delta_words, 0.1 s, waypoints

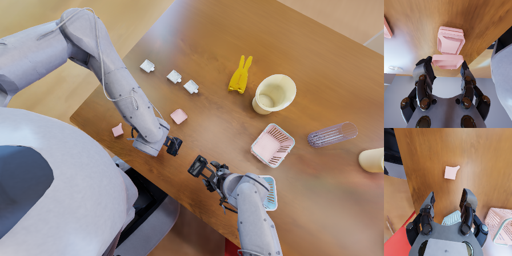R 76 746 14, -34 91 25, 58 0 81, 65. L -175 763 152, -26 95 15, -41 3 -91, 62. Camera 847, 1 97 25, 100 -1 0

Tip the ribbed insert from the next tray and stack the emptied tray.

R right 0 tipaway 0 open 1 L right 4 near 7 tipaway 1 cw 3 tipleft 7 close 14
